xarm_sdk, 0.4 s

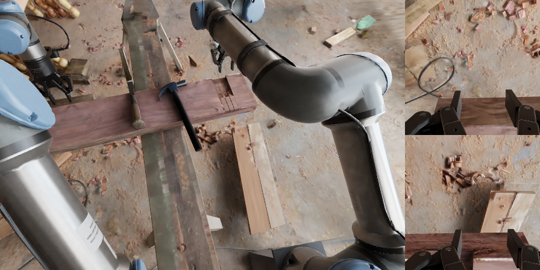R 787 -219 48, -28 -4 -96, 14 -99 0, 53. L 692 449 36, -32 -5 -94, 14 -99 0, 52. Camera 148 24 699, 44 -12 -89, -15 -99 6
right.set_servo_cartesian([787.3, -219.0, 47.9, 180.0, 16.2, 7.9])
right.set_gripper_position(510)
left.set_servo_cartesian([692.5, 448.8, 36.5, 179.8, 19.1, 7.8])
left.set_gripper_position(504)

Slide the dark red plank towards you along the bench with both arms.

right.set_servo_cartesian([770.5, -222.0, -13.8, 180.0, 25.0, 7.9])
right.set_gripper_position(507)
left.set_servo_cartesian([679.1, 446.6, -12.9, 179.6, 27.1, 7.8])
left.set_gripper_position(503)
